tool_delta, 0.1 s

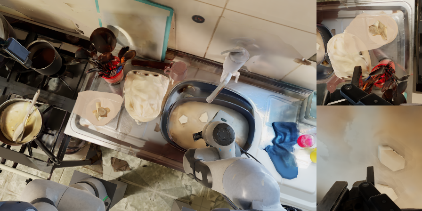R 210 1182 151, 3 99 13, -98 5 -21, 58. L -370 674 272, 19 97 -16, -93 23 30, 88. Camera 1368, 0 97 23, 100 0 0

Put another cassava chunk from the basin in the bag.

R500499510500500500501 L500500500
